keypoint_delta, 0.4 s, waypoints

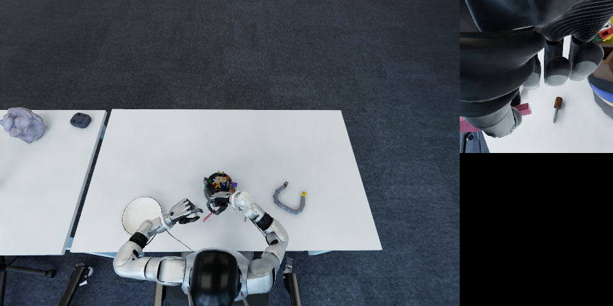R -55 966 241, -56 42 -71, -75 9 65, 5, tips -42 82 124, -38 101 124, -32 75 77, -47 78 73, -57 81 60. L -104 943 225, 88 45 -12, 45 -74 49, 27, tips 13 77 131, 11 117 130, 14 81 76, 29 84 75, 42 84 66. Camera 1121, 2 88 48, 100 -2 0

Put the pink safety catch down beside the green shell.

R500500500496500503504500497t500500500i500500500m500500500 L489502511502496499497503494t500501500i500499500l500500500
